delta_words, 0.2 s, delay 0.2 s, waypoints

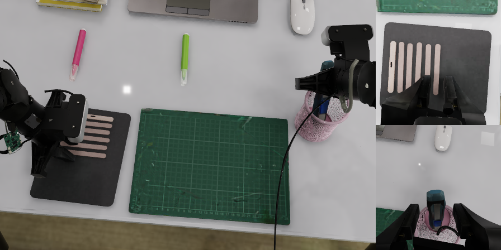R 287 724 429, -4 86 52, 100 0 8, 49. L -192 821 327, 34 94 -4, -10 -1 -99, 17. Camera 853, 4 91 42, 100 -4 0

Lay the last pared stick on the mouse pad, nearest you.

R right 12 up 42 near 53 tipaway 0 open 1 L left 37 up 44 near 41 tipaway 0 open 20
